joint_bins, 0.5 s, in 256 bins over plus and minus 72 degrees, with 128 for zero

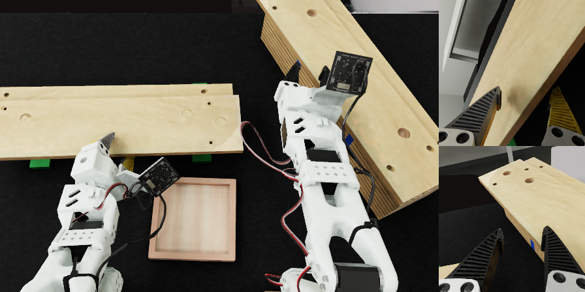R joints 1 -16 45 -11 -95, 294 -137 154, 96 -3 -29, -7 -99 -14, 27. L joints -9 -34 84 -25 -154, 217 126 75, 91 6 -40, -34 -41 -84, 38. Camera -13 -6 573, 43 -3 -90, 0 -100 3

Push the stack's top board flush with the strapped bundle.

128 127 128 128 128 57 128 128 128 128 128 87
